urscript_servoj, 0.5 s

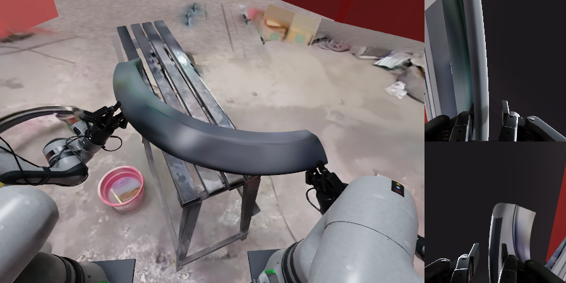R joints 49 -90 -148 -127 30 91 -80, 296 -417 930, 58 42 70, 62 32 -71, 34. L joints -116 -87 138 -97 -59 85 71, 567 240 949, 26 -72 65, -30 58 76, 35. Camera -63 -35 1514, 62 -7 -78, -7 -100 3
servoj([0.8477, -1.5629, -2.5779, -2.2205, 0.5263, 1.5855, -1.3955]) # right
rq_move(159) # right
servoj([-2.0297, -1.5187, 2.4171, -1.6860, -1.0299, 1.4868, 1.2314]) # left
rq_move(155) # left

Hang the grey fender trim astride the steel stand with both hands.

servoj([0.8603, -1.5171, -2.5726, -2.2590, 0.5339, 1.6245, -1.4083]) # right
rq_move(254) # right
servoj([-2.0297, -1.4860, 2.4277, -1.7214, -1.0391, 1.5128, 1.2394]) # left
rq_move(255) # left
